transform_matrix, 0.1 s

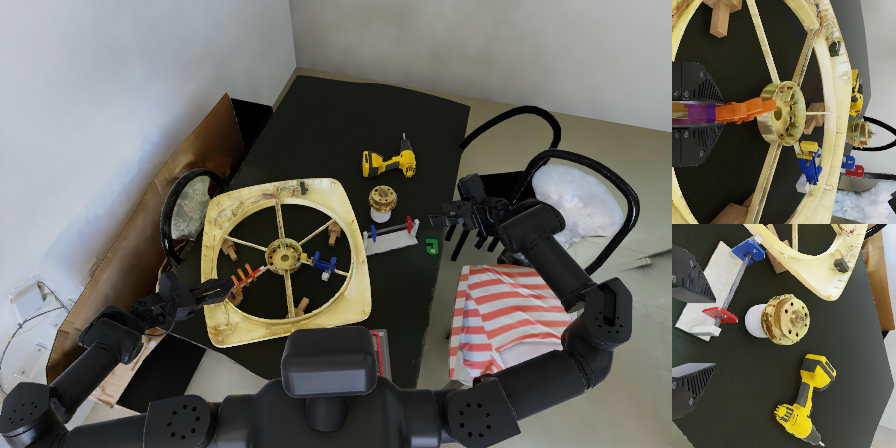R 597 -353 205, 56 44 -70, 62 -79 0, 58. L 426 312 109, 54 -68 -50, -79 -62 0, 18. Camera -105 -22 1185, 57 -1 -82, -4 -100 -2
right matrix: 0.554 0.617 0.559 0.597 0.435 -0.787 0.437 -0.353 0.710 0.001 -0.705 0.205; gripper: 0.058
left matrix: 0.305 -0.787 0.536 0.426 -0.396 -0.617 -0.681 0.312 0.866 -0.004 -0.499 0.109; gripper: 0.018

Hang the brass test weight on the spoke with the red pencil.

right matrix: 0.554 0.617 0.559 0.596 0.435 -0.787 0.438 -0.353 0.710 0.001 -0.704 0.205; gripper: 0.060
left matrix: 0.305 -0.788 0.535 0.425 -0.398 -0.616 -0.680 0.312 0.865 -0.005 -0.501 0.102; gripper: 0.000
